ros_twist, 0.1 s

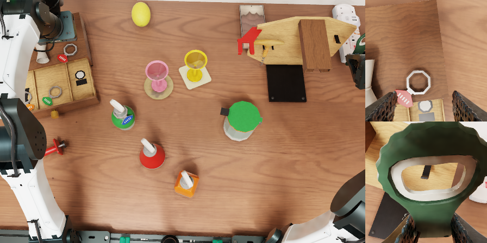R 452 -436 200, 76 23 -60, 25 -97 -5, 33. L 533 305 148, 43 6 -90, 17 -98 2, 53. Camera 47 -26 869, 32 1 -95, 3 -100 0

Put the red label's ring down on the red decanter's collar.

right_twist: {linear: {x: -0.001, y: 0.000, z: -0.003}, angular: {x: 0.00, y: 0.00, z: 0.00}}
right_gripper: {position: 0.000}
left_twist: {linear: {x: 0.002, y: -0.002, z: 0.004}, angular: {x: -0.04, y: 0.02, z: 0.00}}
left_gripper: {position: 0.053}
